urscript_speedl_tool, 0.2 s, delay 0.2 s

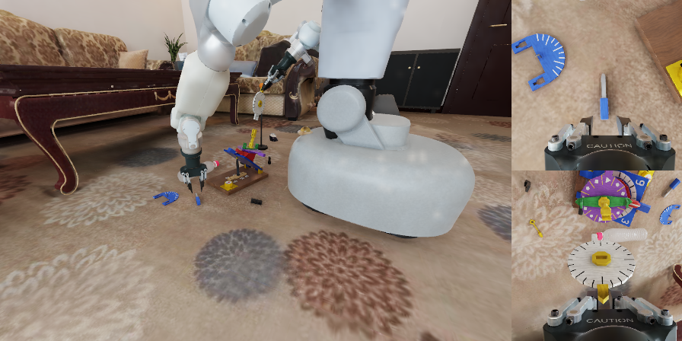R 36 57 1091, -67 74 11, -48 -31 -82, 16. L -231 404 721, -8 97 25, 93 -2 38, 33. Camera 474, 0 41 91, 100 0 0

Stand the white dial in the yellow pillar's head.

speedl(in_tool([0.033, -0.025, 0.074, 0.06, 0.01, 0.02]), a=5) # right
rq_move(255) # right
speedl(in_tool([0.000, 0.000, 0.000, 0.00, 0.00, 0.00]), a=5) # left
rq_move(169) # left
